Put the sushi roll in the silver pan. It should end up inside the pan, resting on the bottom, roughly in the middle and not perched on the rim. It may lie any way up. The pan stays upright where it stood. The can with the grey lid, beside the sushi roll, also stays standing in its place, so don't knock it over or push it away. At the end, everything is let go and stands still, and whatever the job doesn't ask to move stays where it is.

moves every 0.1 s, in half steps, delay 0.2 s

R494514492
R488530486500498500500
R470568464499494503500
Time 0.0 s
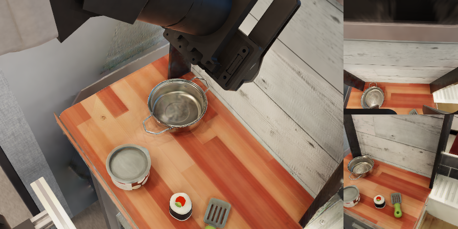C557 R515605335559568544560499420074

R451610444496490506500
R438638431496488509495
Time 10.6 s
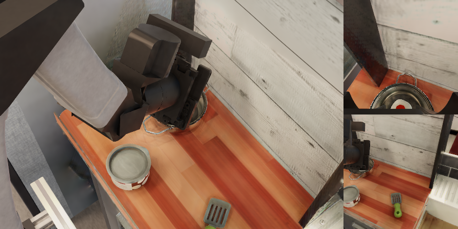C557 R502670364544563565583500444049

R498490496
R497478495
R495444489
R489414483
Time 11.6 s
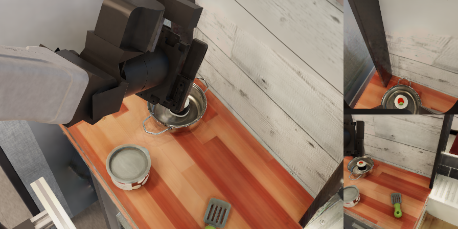C557 R498646358546558567583500444076

R488512481493500504500
R492504488
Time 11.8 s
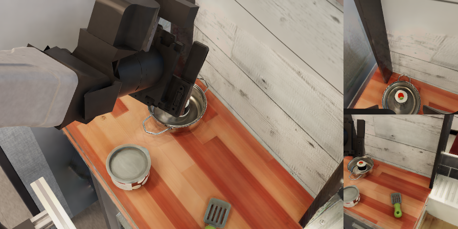C557 R497647356544561565583500444074

R496498493
R498496496
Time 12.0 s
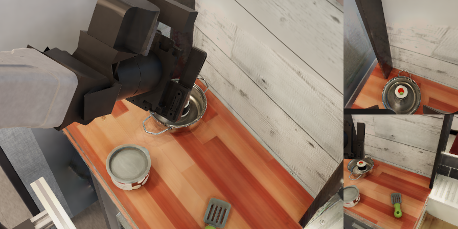C557 R496648355544563564583500444074

R498494496
R500492500
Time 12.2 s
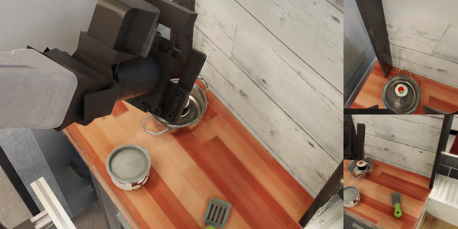C557 R496649355543563564583500444074

R500494500
hold
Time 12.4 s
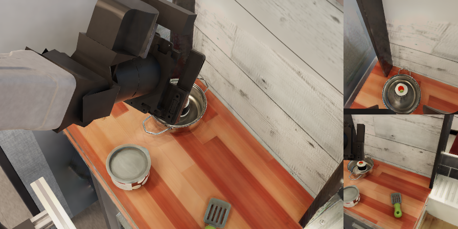C557 R495648354544563564583500444074

hold
hold
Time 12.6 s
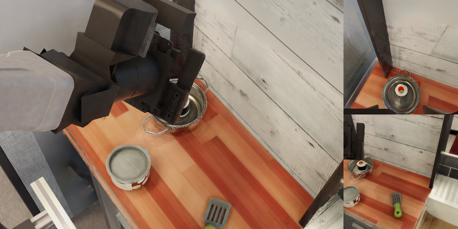C557 R495648354544562565583500444074

hold
hold
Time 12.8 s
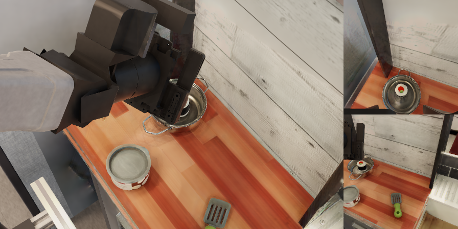C557 R495648354544563565583500444074

hold
hold
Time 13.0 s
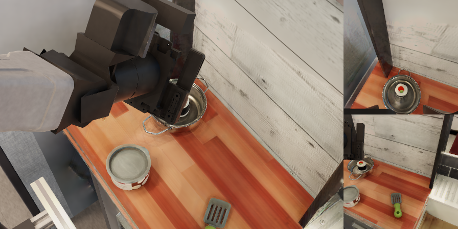C557 R495648354544563565583500444074

hold
hold
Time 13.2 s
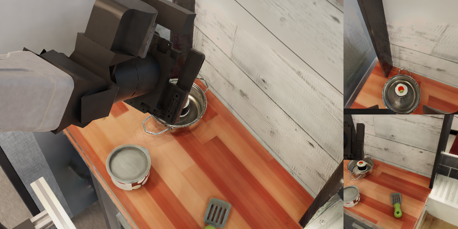C557 R495648354544563565583500444074

hold
hold
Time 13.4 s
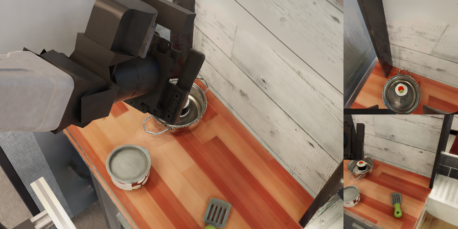C557 R495648354544563565583500444074

hold
hold
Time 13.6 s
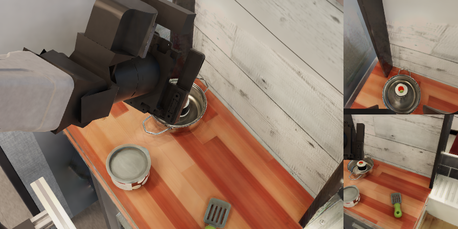C557 R495648354544563565583500444074

done
